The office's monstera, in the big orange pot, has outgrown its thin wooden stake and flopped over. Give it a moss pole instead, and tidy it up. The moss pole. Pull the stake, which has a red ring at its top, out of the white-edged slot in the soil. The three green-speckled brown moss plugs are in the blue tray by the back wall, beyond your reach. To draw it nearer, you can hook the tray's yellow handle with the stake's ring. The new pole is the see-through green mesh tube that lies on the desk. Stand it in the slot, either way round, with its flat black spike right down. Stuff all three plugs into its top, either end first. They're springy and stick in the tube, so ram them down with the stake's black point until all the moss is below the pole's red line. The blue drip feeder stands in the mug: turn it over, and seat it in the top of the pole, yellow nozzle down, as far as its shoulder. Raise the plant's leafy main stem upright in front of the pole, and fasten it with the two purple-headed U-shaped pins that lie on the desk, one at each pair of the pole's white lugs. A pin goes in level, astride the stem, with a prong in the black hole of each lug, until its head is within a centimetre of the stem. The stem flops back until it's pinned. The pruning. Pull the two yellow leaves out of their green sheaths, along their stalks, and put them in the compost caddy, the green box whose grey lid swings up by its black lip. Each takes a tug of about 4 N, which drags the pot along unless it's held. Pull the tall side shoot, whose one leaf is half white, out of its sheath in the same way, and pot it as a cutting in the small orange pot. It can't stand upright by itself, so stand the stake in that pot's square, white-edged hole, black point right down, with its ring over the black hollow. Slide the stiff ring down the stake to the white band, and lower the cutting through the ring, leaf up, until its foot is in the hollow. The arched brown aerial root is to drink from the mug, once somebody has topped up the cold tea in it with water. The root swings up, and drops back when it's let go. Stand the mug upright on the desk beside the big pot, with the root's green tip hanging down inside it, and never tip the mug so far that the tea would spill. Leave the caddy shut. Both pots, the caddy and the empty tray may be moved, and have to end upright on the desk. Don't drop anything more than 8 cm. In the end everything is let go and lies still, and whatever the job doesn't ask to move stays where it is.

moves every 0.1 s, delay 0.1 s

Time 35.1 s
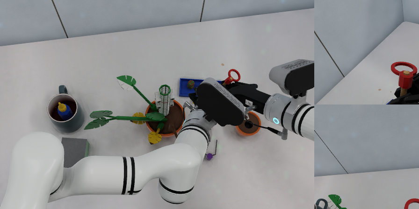C569 R533707337442558557581540542017e607674244 L531719338528566570577529443006e455652278

R512493490501499501506 L497497498498500498495
R515494487503499502506 L494494495497500498495
R508510492506500503505 L485486491494501496495e474482507
R500526498509501504500 L478480487491502494495e461477507
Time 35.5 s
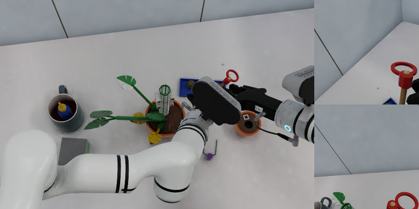C569 R537706334440554559580538546023e608675238 L529716334531568566577523440005e450649278

R496526500506501506500 L477481493493501495495
R494525500506504507500 L474486492493502496495
R491529500509505508500e465522471 L473488484490504495495
R489534498508506509500e459522472 L469487487490504494495
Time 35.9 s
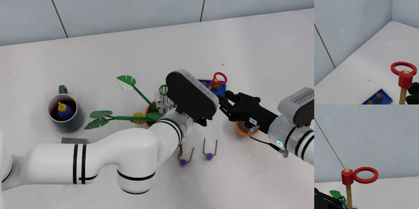C569 R534718333438541566578536551023e599681227 L521709328540573555574509434005e434643278

R489532498506509509500 L466496488493504493495
R487531496506511509500 L464504487495505492495
R487529496506510508500 L465509486495505493495
R487525497502510506500e458507489 L468513488499502492495
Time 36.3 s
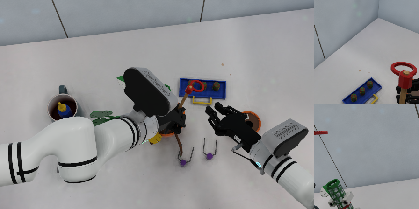C569 R531731332443528577581536546023e582688218 L509709323552572545568497427005e415641270

R486522498499510503500e470503492 L469517487502500491495
R490523499498511499500 L468523484503500491495
R493518502495509495505 L472522483505497493495
R496512504492507493505 L475525480506494496495
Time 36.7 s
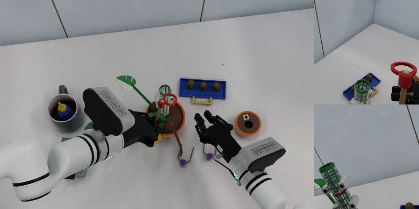C569 R525740331454531583586538534025e576689218 L497716318560563550567495426005e402650254

R502507506494504490500 L482522478506494497495
R504505509492501487500e577483568 L488518481504495498495
R509502514490500483500 L493513484503496499495
R510502516486499482500e539469595 L498507491
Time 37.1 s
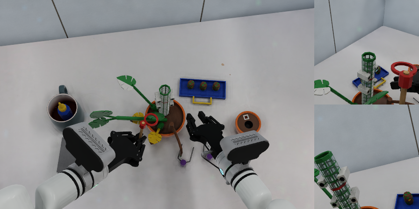C569 R523742333462548579592529527028e591684234 L491723311557557559572500431005e399663237

R507499517486498483500 L500503496
R503495518487497485500
R500494517487496486500
R500493518487494487500
